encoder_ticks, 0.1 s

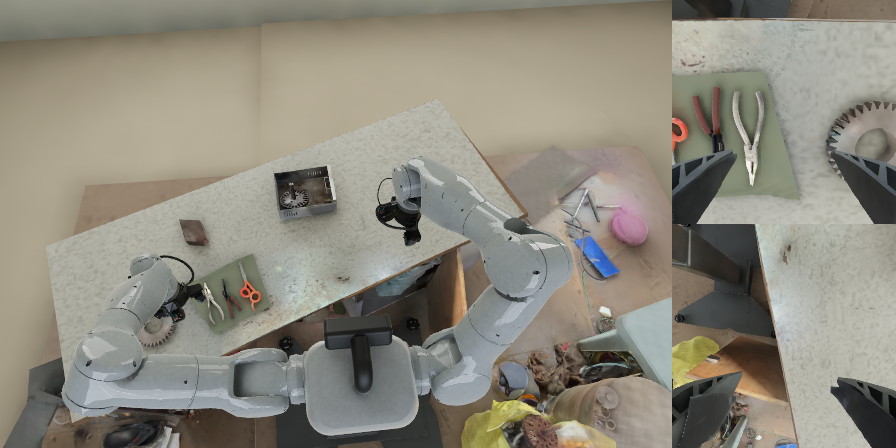R joints -113 69 111 -103 69 15 63, 387 -175 280, 0 -1 -100, 99 15 0, 78. L joints 91 38 -54 -108 34 -48 -16, 258 472 121, -1 -1 -100, -36 93 -1, 78. Camera -97 45 1282, 46 -3 -89, -8 -100 -1
761,2835,3315,876,2838,2220,2761,78,3080,2482,1432,815,2434,1503,1863,78

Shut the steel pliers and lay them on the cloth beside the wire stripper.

761,2835,3315,876,2838,2220,2761,79,3040,2543,1487,861,2508,1446,1992,78
